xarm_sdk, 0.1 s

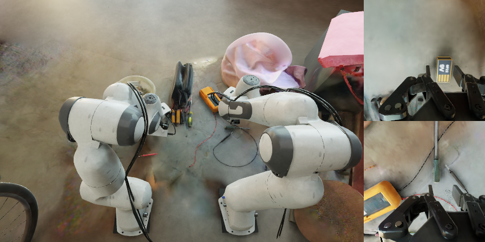R 410 -260 117, -1 0 -100, -100 3 1, 39. L 387 160 18, 0 0 -100, 14 99 0, 46. Camera -120 32 1117, 46 -1 -89, -1 -100 1
right.set_servo_cartesian([410.0, -260.1, 117.4, 179.6, -0.1, -91.7])
right.set_gripper_position(383)
left.set_servo_cartesian([387.0, 160.3, 18.3, 180.0, 0.0, 172.1])
left.set_gripper_position(450)

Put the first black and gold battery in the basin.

right.set_servo_cartesian([409.9, -260.1, 117.4, 179.6, -0.1, -91.7])
right.set_gripper_position(388)
left.set_servo_cartesian([386.9, 161.6, 18.0, 180.0, -0.2, 172.2])
left.set_gripper_position(446)
